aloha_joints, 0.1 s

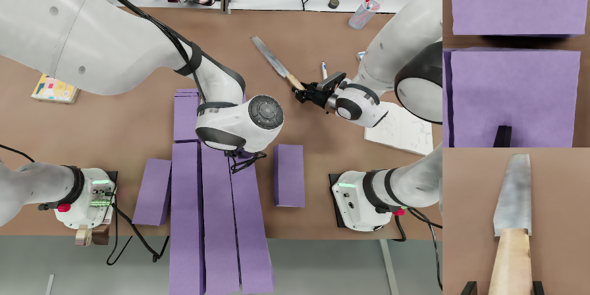R joints 70 39 -46 -153 163 112 -149, 474 -355 16, 73 49 -48, 56 -83 0, 48. L joints -47 34 -35 -114 28 137 -104, 119 -62 74, 1 0 -100, 12 -99 0, 0. Camera -29 15 695, 28 -1 -96, 1 -100 1
[-0.814, 0.589, -0.607, -1.984, 0.487, 2.391, -1.819, 0.00, 1.228, 0.689, -0.803, -2.679, 2.852, 1.951, -2.603, 0.54]

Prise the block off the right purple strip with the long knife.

[-0.816, 0.600, -0.603, -1.982, 0.490, 2.397, -1.821, 0.00, 1.225, 0.690, -0.804, -2.682, 2.850, 1.944, -2.607, 0.54]
